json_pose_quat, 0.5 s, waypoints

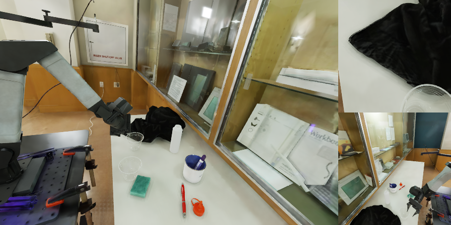R 372 159 97, 38 64 -67, 92 -34 20, 49. Camera 283 -463 527, 43 80 -41, 90 -42 13
{"arm": {"position": [0.372, 0.159, 0.097], "rotation": [0.154, -0.725, -0.554, -0.378], "gripper": 0.049}}

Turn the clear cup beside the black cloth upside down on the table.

{"arm": {"position": [0.392, 0.172, 0.085], "rotation": [0.142, -0.720, -0.553, -0.395]}}
